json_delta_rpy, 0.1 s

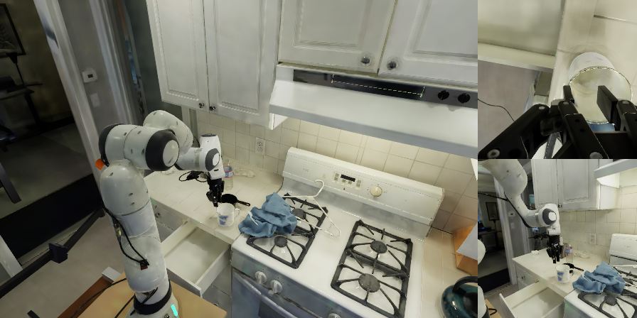R 468 27 152, -7 -13 -99, 100 5 -8, 28. Camera -342 -504 980, 76 39 -52, 46 -89 0

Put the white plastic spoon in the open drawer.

{"arm": {"position": {"x": 4.1, "y": -13.6, "z": 1.4}, "rotation": {"roll": 0.0, "pitch": -0.3, "yaw": -2.6}, "grip": 0.33}}
